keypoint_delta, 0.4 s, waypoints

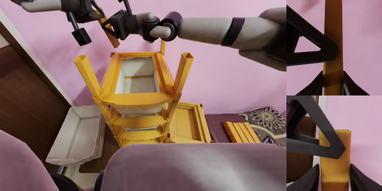R -142 89 468, -94 4 35, 34 -18 92, 36. L -161 62 468, 46 40 79, -88 30 36, 20. Base. Camera 721, -1 72 69, 100 1 0

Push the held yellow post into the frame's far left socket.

R500500500494503484504498513 L499499500510495497487503507 B500500500
